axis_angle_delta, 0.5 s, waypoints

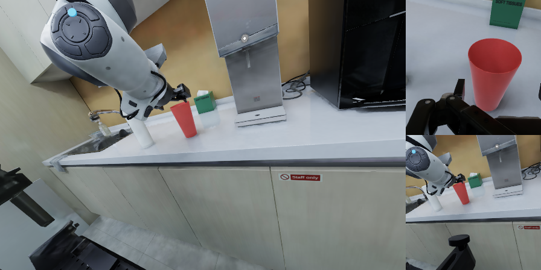R 526 -120 171, 83 36 -43, 39 -92 -1, 88. Camera 111 -437 222, 80 47 -37, 37 -87 -31

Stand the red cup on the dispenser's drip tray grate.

position: 7.9 3.6 -9.4; rotation: 0.37 -0.93 -0.01 10.3
